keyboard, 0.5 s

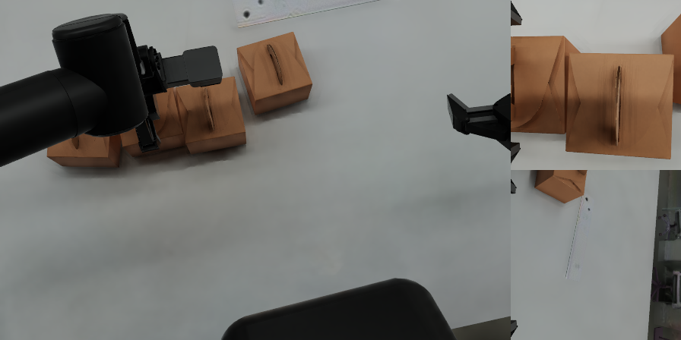R 308 842 279, -40 58 71, 88 3 47, 107. L -171 964 264, 0 100 1, 22 1 -98, 102. Camera 1050, 0 98 17, 100 0 0

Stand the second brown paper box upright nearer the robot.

L> f15 x1
